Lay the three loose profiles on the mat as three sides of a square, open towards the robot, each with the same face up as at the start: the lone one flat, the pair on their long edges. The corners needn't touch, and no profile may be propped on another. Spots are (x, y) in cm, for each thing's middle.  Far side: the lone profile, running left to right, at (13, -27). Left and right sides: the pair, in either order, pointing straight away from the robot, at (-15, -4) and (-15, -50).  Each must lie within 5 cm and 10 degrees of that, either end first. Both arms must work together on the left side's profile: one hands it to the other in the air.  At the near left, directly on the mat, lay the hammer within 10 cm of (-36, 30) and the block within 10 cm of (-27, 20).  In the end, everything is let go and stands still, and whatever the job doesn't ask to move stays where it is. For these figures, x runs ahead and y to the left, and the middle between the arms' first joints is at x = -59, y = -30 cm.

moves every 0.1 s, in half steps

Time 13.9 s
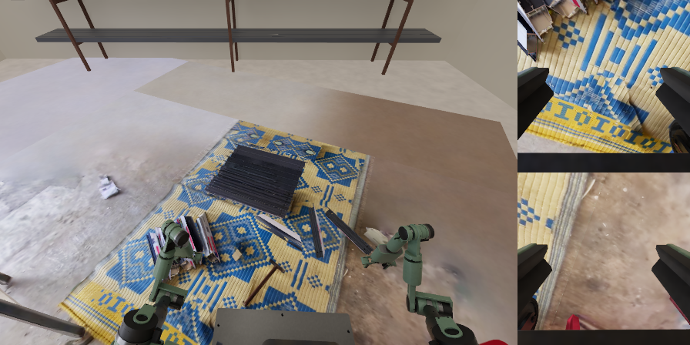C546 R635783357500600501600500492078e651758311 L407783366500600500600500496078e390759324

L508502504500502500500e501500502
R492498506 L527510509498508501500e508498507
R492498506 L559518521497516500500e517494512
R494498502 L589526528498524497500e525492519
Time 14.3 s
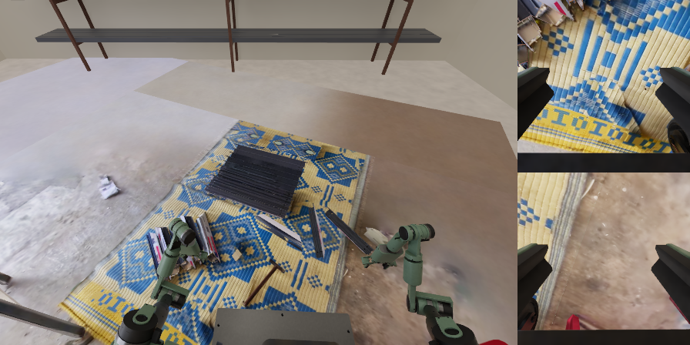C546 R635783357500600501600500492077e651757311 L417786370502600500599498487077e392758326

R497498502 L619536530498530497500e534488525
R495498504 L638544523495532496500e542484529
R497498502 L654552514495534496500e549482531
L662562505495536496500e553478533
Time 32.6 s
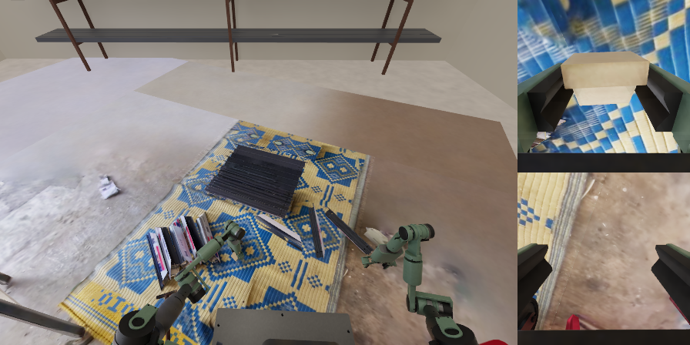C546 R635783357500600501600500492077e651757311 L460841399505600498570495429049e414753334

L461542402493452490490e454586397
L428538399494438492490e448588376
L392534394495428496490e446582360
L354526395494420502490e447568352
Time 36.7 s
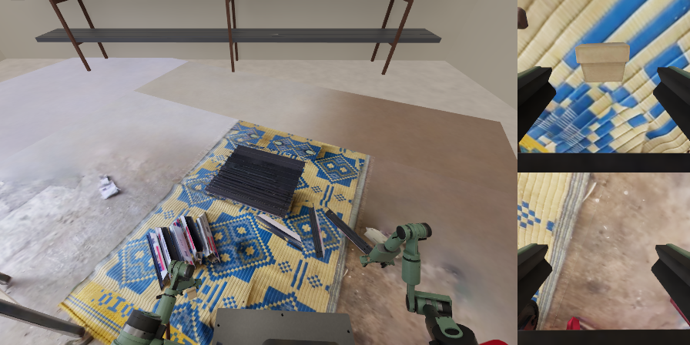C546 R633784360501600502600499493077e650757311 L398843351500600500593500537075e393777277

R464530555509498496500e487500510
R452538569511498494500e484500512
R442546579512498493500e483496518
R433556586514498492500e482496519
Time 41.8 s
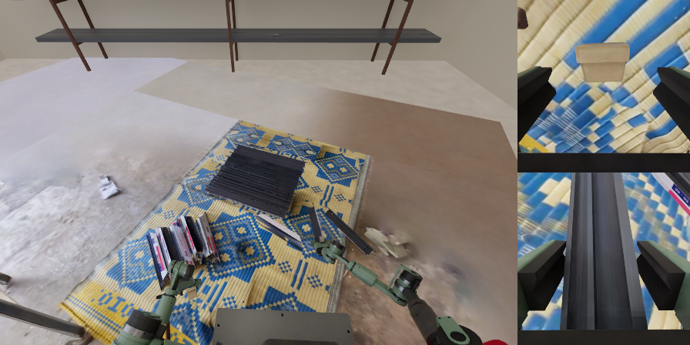C546 R593840423512572568599485498056e641757319 L398843351500600500593500537075e393777277

R500472497508498501490
R502470499510498500490
R502472499509498498490
R499476498507498500490
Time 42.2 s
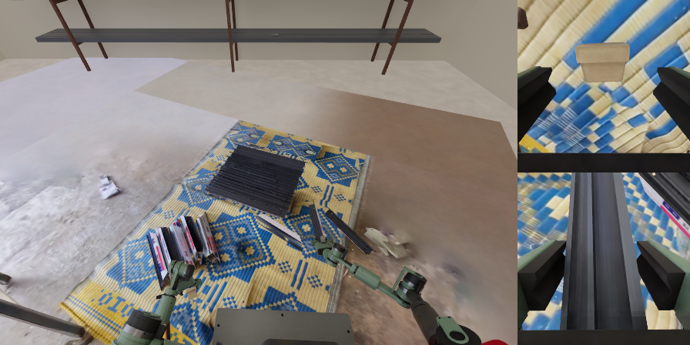C546 R593834423512568572599485498056e644758317 L398843351500600500593500537075e393777277

R500486500
R501496502
hold
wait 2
R489496496500498500490e499502498
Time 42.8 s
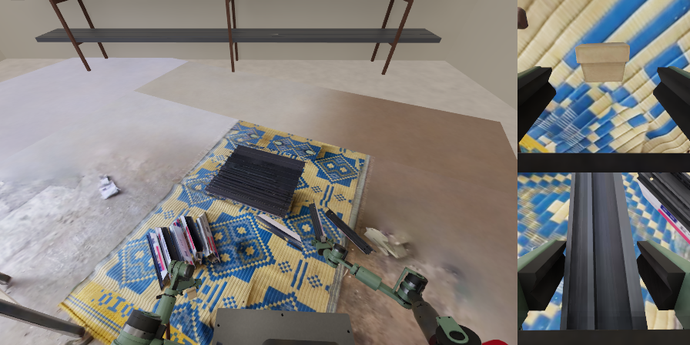C546 R593833423511567573599485498056e645758316 L398843351500600500593500537075e393777277

R461494485497488500490e499504496
R424488470494474499490e498506491
R394480453494464499490e498510487
R374470440496456501490e498512484
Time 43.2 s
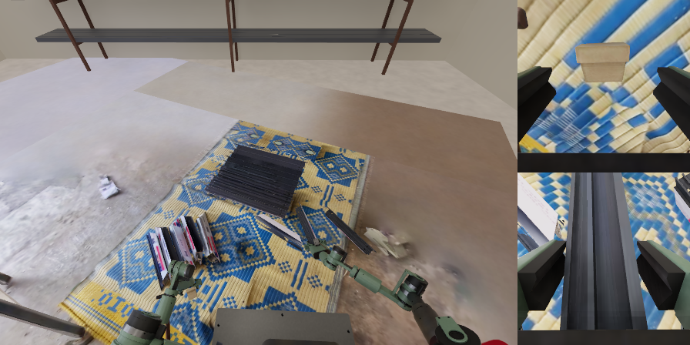C546 R575829415496570572597484521056e644760314 L398843351500600500593500537075e393777277

R365460432498450501490e498514481
R366448426503450500490e495514481
R372440421506452501490e495514481
R387438425507454502490e497512482
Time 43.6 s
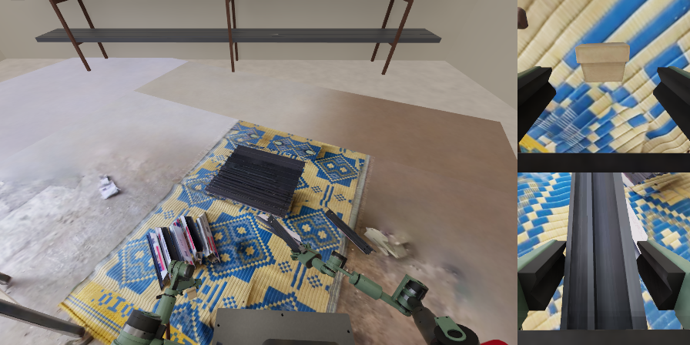C546 R550820402473569567584483551055e643762311 L398843351500600500593500537075e393777277

R410442435508460501490e499510486
R434454450507472502490e499508488
R461472469504484502490e498504494
R486488488501494502490e500502497
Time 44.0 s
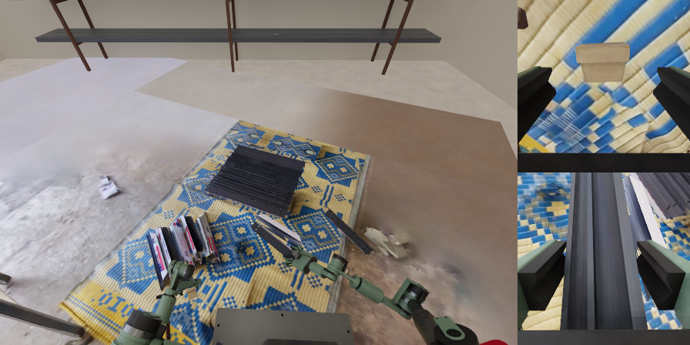C546 R535810391457565562570481568055e643764309 L398843351500600500593500537075e393777277

hold
hold
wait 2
L508498507502498499500e501500504
L527494522502498496500e504500515
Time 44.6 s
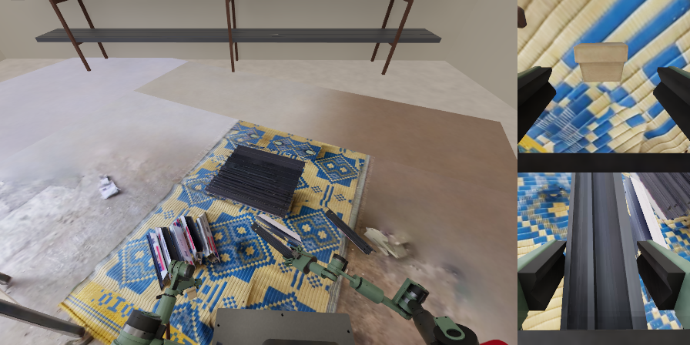C546 R534810390456565562570481569055e643764308 L400843352501600501593499538075e393777278

L553488543505496494500e510498530
L580478562510494493500e514496542
L603470575513494490500e518494554
L620462585513494488500e522490566
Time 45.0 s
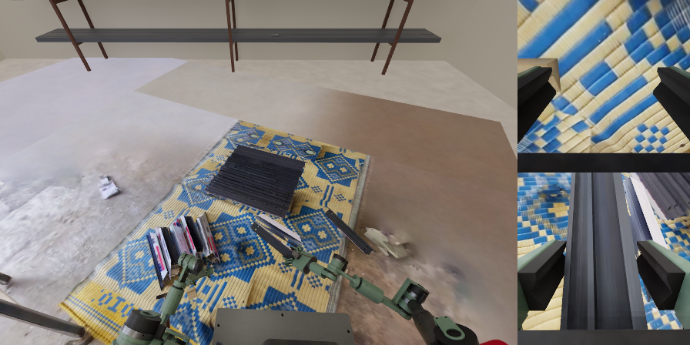C546 R534810390456565562570481569055e643764308 L418837366507599508590490542075e396776288

L637452587512492486500e528486577
L649442587513492485500e532480581
L658434586513490485500e534474587
L658430573511490484500e536468591
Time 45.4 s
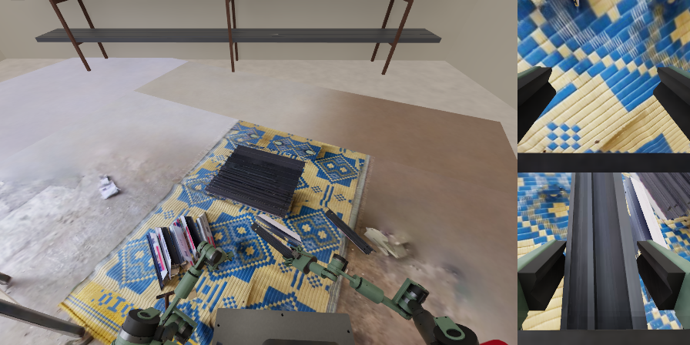C546 R534809390456565562570481569055e643764308 L450825383517597518584476549075e402771305

L658424563509490486500e539462588
L653424552509488486500e541456587
L645424543508488487500e539452581
L634428531506488488500e539448578
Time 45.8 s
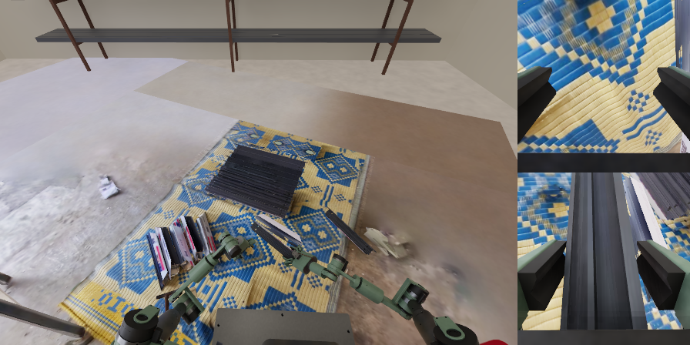C546 R534809390456565562570481569055e643764308 L478811393524594524576466555075e410763321

L619432525504488489500e539448571
L605440519503488490500e536446563
L592446513504488492500e532448556
L576454510502490493500e531452547
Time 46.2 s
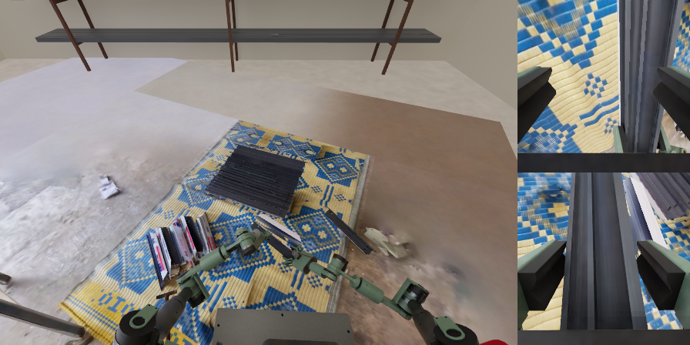C546 R534809390456565562570481569055e643764308 L504797397529591529566459563075e418751336

L563462507502490496500e527456539
L546470505502492496500e520464530
L532478503502496496500e513474520
L517488502e510484513
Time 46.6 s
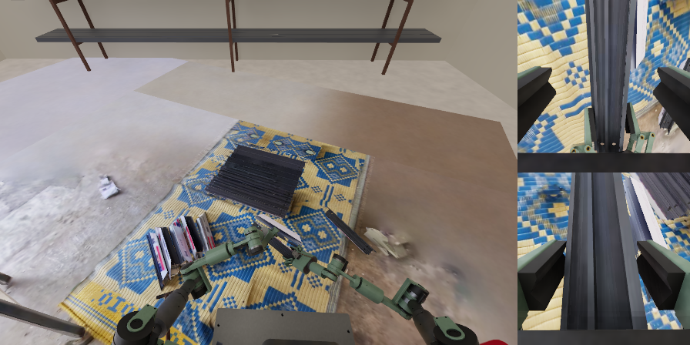C546 R534809390456565562570481569055e643764308 L513792397531590531562456565075e422745342

L507494502e506492505
hold
hold
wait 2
L504512505501498502500e509500498
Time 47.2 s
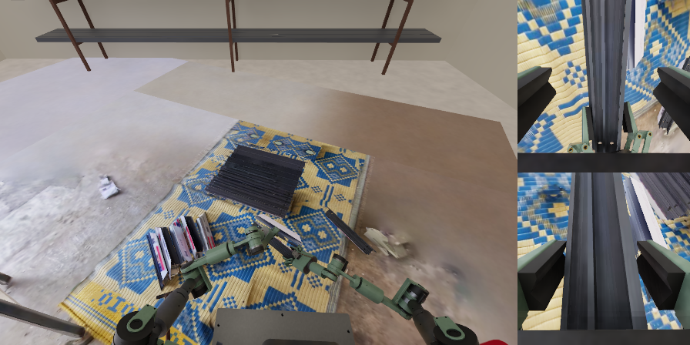C546 R534809390456565562570481569055e643764308 L514792398530590532562456566075e423744342

L518542517502496503500e522504493
L529572528504494505500e538508487
L535586529505496506500e547508482
L528576524505498506500e541508484
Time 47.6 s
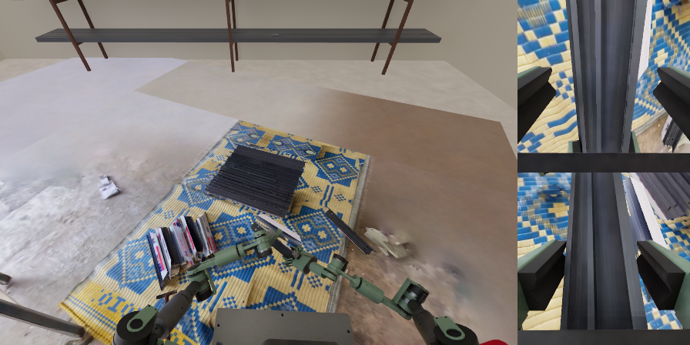C546 R534809390456565562570481569055e643764308 L519806404525590535561457567075e429745340

L517552515504500505500e529504488
L506518505e512502496
L501504502
hold
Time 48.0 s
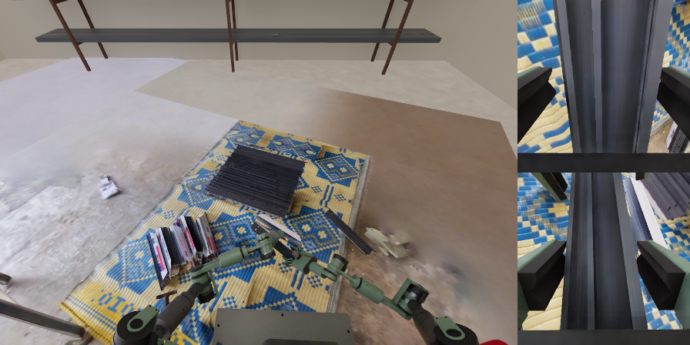C546 R534809390456565562570481569055e643764308 L521811405524590536562457566075e432746339

hold
hold
hold
L500500500500500500460
L500500500500500500460
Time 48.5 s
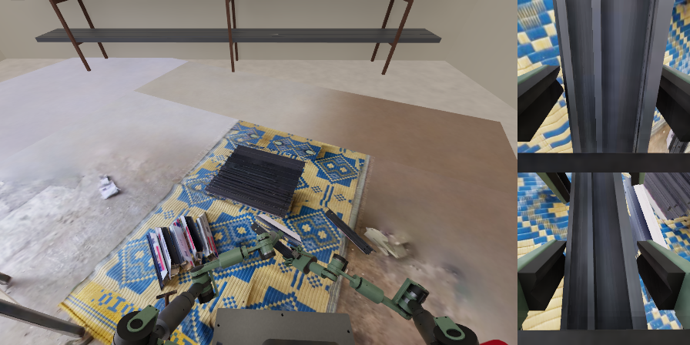C546 R534809390456565562570481569055e643764308 L521811405524590536562457566066e432746339

L500500500500500500460
L500500500500500500460
L500500500500500500460
L500500500500500500460
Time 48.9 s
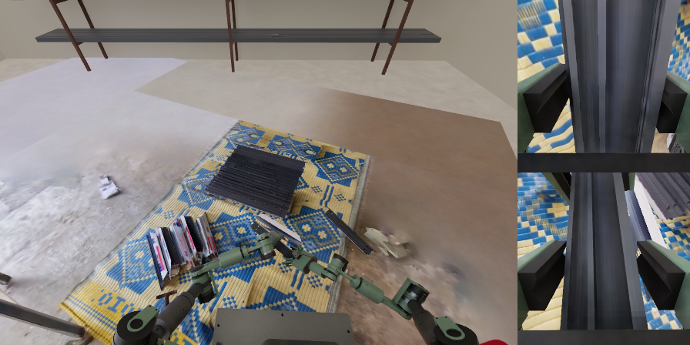C546 R535809391457565562571482568055e643764308 L521811405524590536562457566052e432746339

hold
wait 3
R500500500502500499516
R500500500502500499516
R500500500500500500515
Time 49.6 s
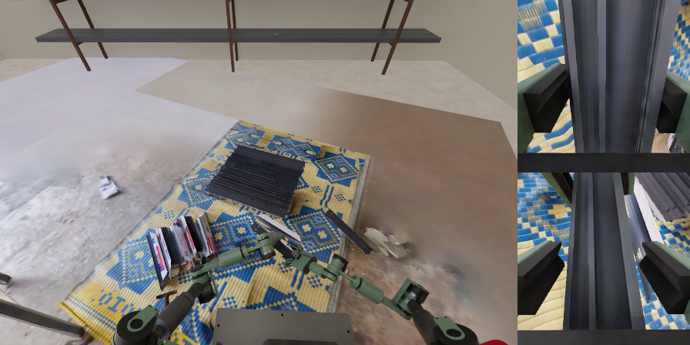C546 R534809391456564563570481569065e643764308 L520812405524590536562457566052e432746339

R503502500500502500508
hold
hold
hold
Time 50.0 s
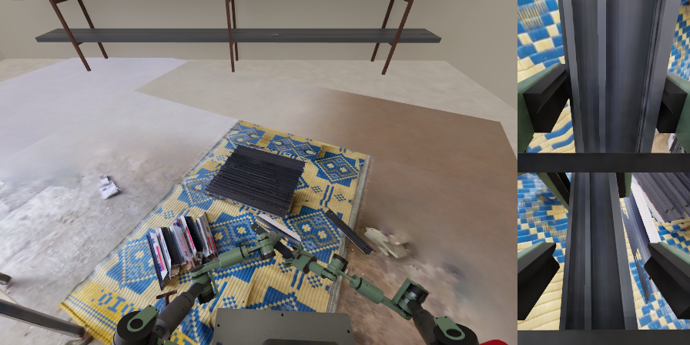C546 R534809391456564563570480568069e642764308 L520812405523590536562458566052e432746338

R502490499500500500507
R505476496500500500507
R504472495500500500506
R505474496
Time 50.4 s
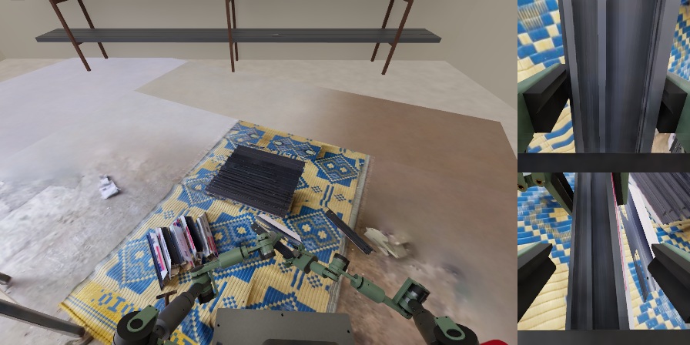C546 R535804390456564563570481568073e643763309 L520812405523590536562458566052e432746338

R505472496
R503478498
R503478498
R505474496
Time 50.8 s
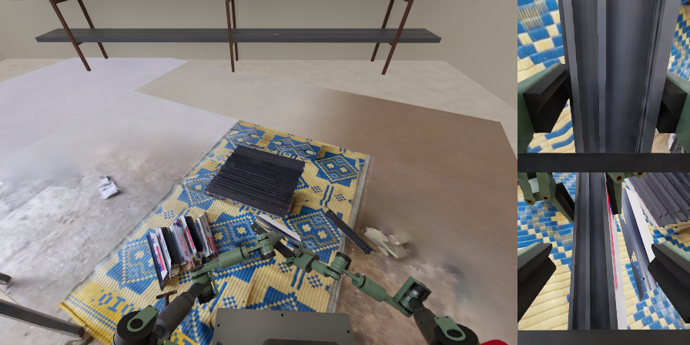C546 R535799389456564563570481568073e644762311 L520812405523590536562458566052e432746338

R505472496
R505472496
R506474498
R503478498
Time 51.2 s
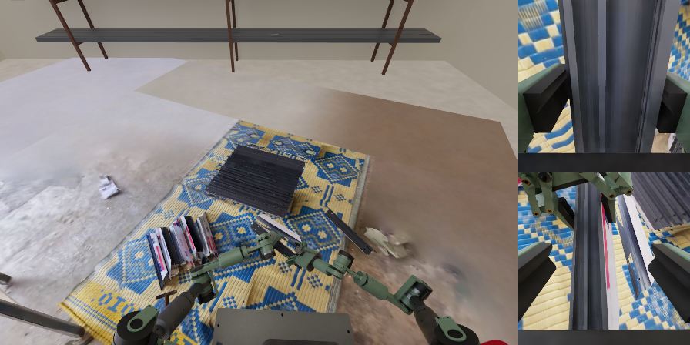C546 R536793388456564563570481568073e644761312 L520812405523590536562458566052e432746338

R502488499
hold
hold
hold
L496504498e497502500
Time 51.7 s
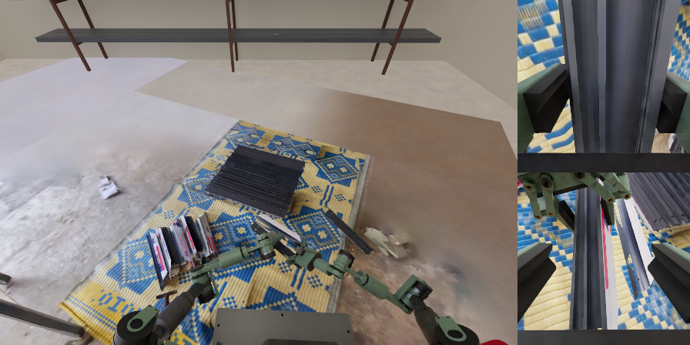C546 R536793388456564563570481568073e644760313 L520812405524590536562457566052e432746338

L488512497498506501490e487504500
L475524494497512502490e473506501
L459536489495516504490e456508501
L448544484494522505490e443510501
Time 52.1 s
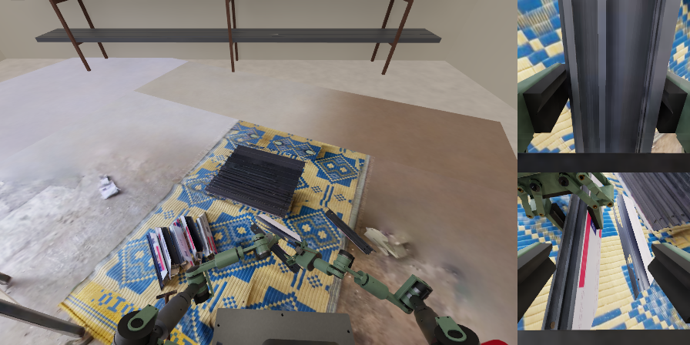C546 R536792388456564563570481568073e644760313 L515817402526592531570460559052e425747338

L437550480492526503490e433510498
L428554474492528503490e421510495
L419556469493530500490e414508493
L411556465493532500490e406506489
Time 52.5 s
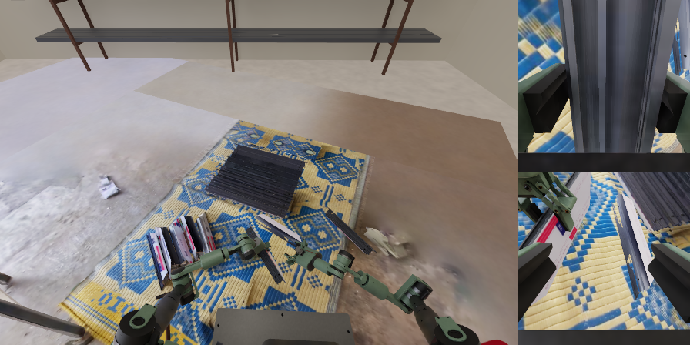C546 R536792388456564563570481568073e644760313 L500828397531593520583464543052e409749337

L410554461493532500490e408502485
L406550456494532499490e405498481
L407544450495532496490e402494477
L408536452496528495490e406490476
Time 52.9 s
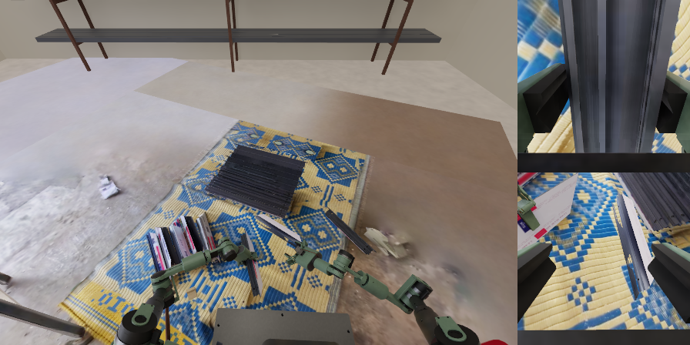C546 R536792388456564563570481568073e644760313 L481838387536593509590463521052e389749334

L410530451496526495490e409486473
L417526450498526494490e418484475
L420520455501522494490e424480473
L430514458499518496490e433482475
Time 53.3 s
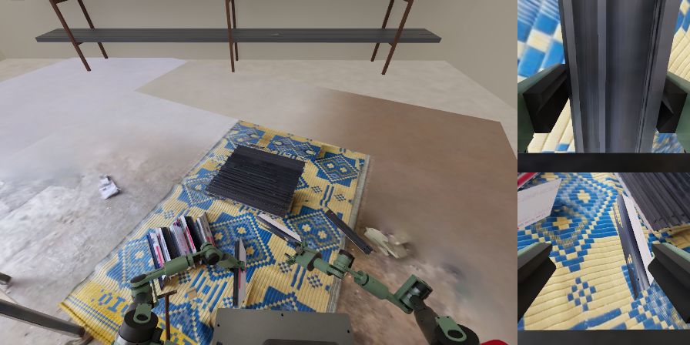C546 R536792388456564563570481568073e644760313 L464843377541591501591459504052e372745329

L441510465499514496490e446482478
L454506472500512497490e457484483
L465504477500508497490e468486487
L480502487e481492492
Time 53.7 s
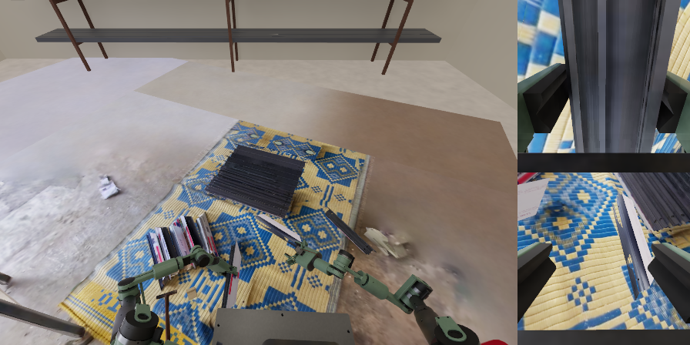C546 R536792388456564563570481568073e644760313 L455844372543590498590457496052e364742325

L494502495e495498496
hold
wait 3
L499512498
L500524500
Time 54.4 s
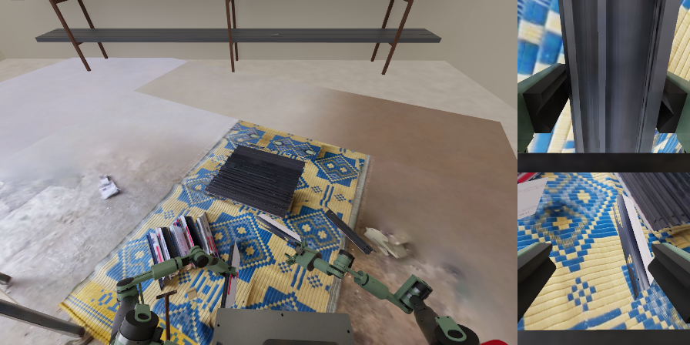C546 R536792388456564563570481568073e644760313 L454845372543590499590457496052e363742325

L500528500
L499528498
L500518497
L502506499500502500514
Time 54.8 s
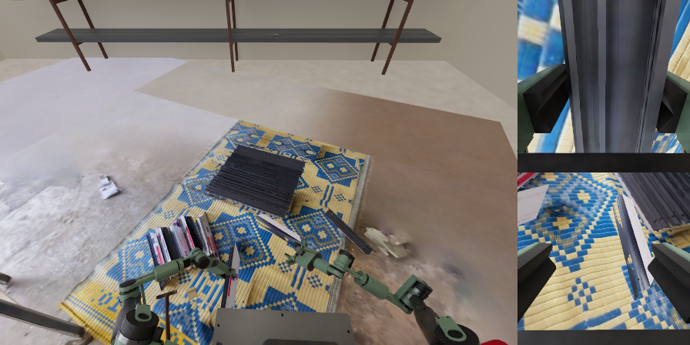C546 R536792388456564563570481568073e644760313 L453850372543590498590457496052e365744324

L500500500500502500514
L500500500500500500513
L500500500500500500507
hold
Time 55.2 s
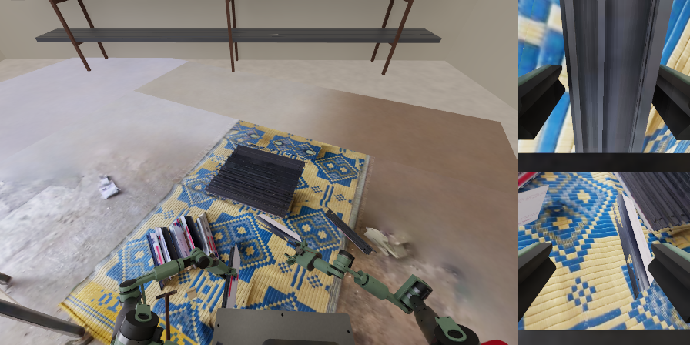C546 R536792388456564563570481568073e644760313 L453850372543590498590457496064e365744324

hold
hold
L496490501500500500512
L488478501500500500512
L490474500500500500510
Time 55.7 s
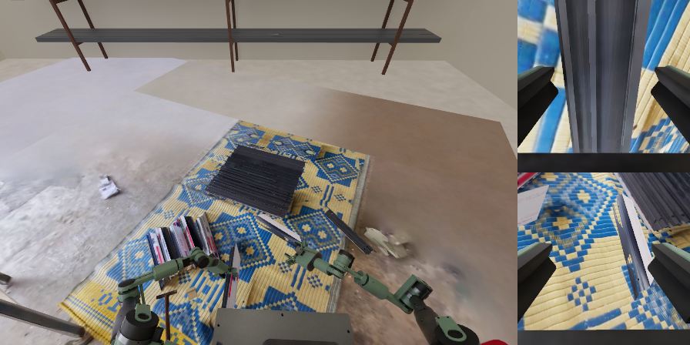C546 R536792388456564563570481568073e644760313 L453847372544590498590456495073e364743324

L486476501
L486476501
L487476502
L488476501
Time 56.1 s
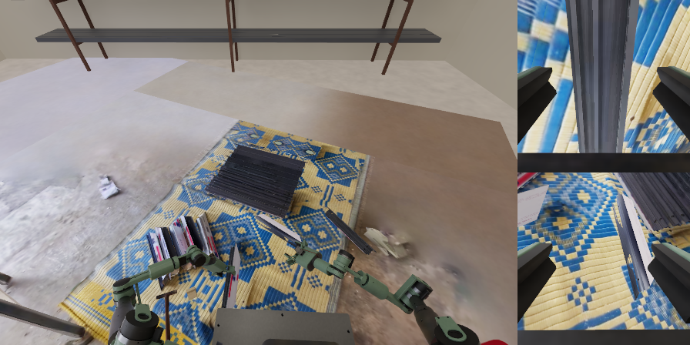C546 R536792388456564563570481568073e644760313 L451842372544590498590456495075e360740324

L487474502
L486474501
L487476500
L493486500
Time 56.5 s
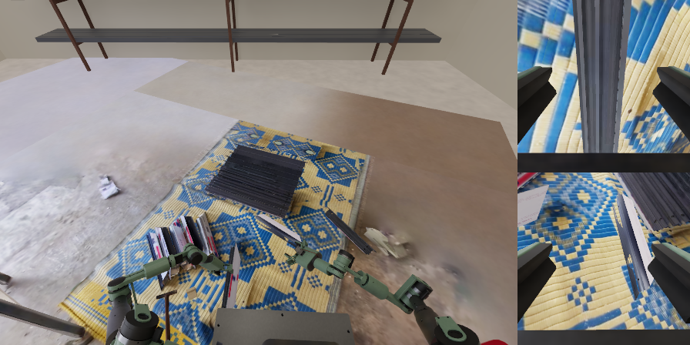C546 R536792388456564563570481568073e644760313 L448837372544590498590456495075e357737324

hold
hold
hold
L478472504499502508500e489472516
L417410510502504529500e463404541
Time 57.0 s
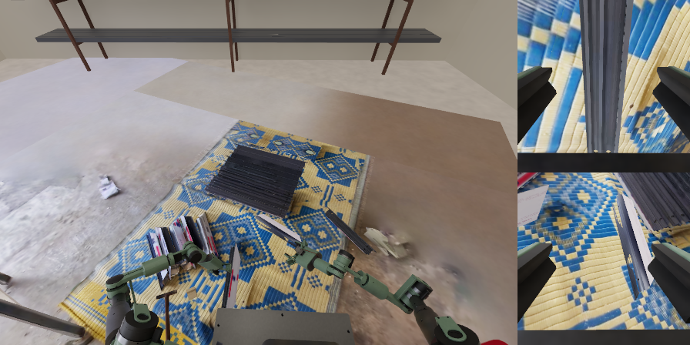C546 R536792388456564563570481568073e644760313 L444831371538592497592462495075e355732326

L363368511504502545500e444356545
L376390506503498538500e455382527
L444450510504498515500e480448507
L490490507
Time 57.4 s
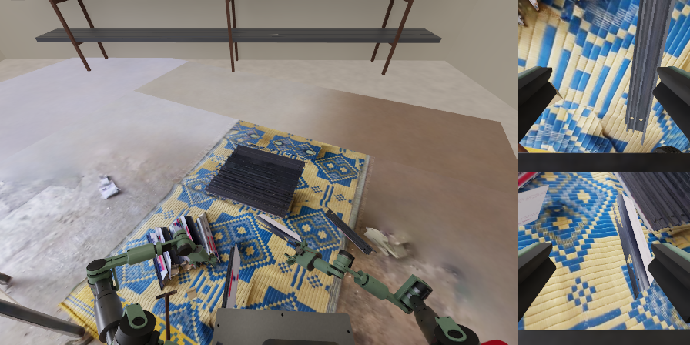C546 R536792388456564563570481568073e644760313 L424814374518598500598482496075e347713331

hold
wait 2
R499506506e498500501
R498520517498500497500e490498507
R494538532498500491500e478498514
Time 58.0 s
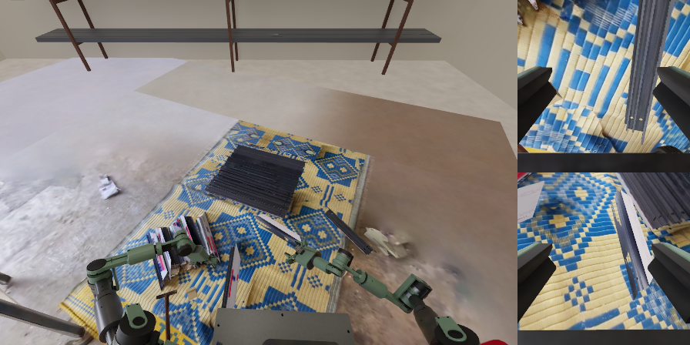C546 R537796391458566563570480568073e643760314 L424814374519598500598481496075e347713331

R490556546499502488500e466498518
R491570554498502484500e457496523
R494580562500500480500e448492527
R500584566500502477500e445490527
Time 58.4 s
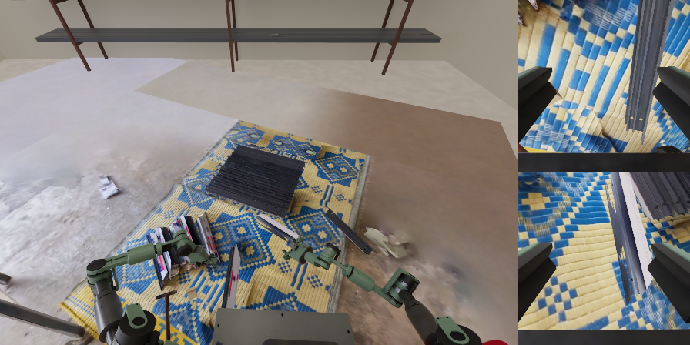C546 R536812403468571562568472568073e634759319 L424814374519598500598481496075e347713331

R505586566501502474500e438488527
R515586566502500473500e439486526
R520576563502498473500e441484525
R528568559502500473500e441484522
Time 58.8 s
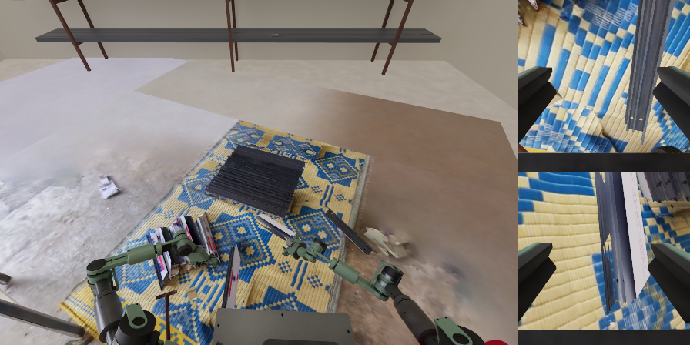C546 R540830417483576563561458567073e621756324 L424814374519598500598481495075e347713331

R534556555504500472500e445482520
R535544549503498475500e452484516
R530530540504498479500e461486512
R525520529503500485500e473490508
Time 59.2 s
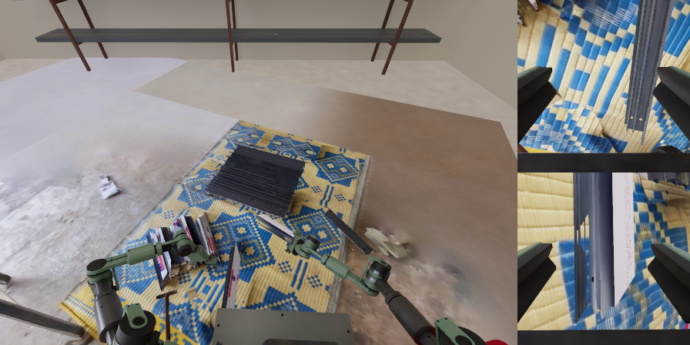C546 R547839426496576565552446566073e612753327 L424814374519598500598481495075e347713331

R513508518502500493500e484494505
R505502506e496498501
hold
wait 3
R506508505
